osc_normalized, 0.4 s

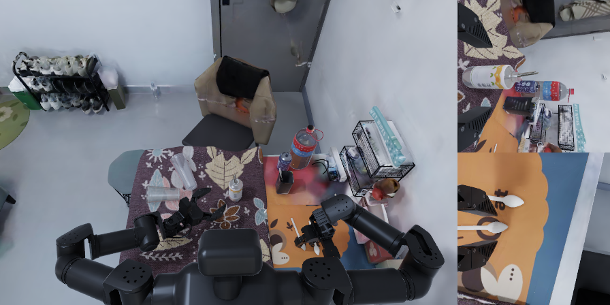R 227 -344 43, 0 1 -100, -21 98 1, 43. L 411 23 146, 63 -73 -26, -76 -65 0, 95. Camera -90 5 1245, 55 -2 -83, -3 -100 1

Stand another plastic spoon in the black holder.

[-0.001, -0.013, -0.060, -0.012, -0.008, 0.010, 0.39, 0.000, 0.000, 0.000, 0.000, 0.000, 0.000, -0.76]
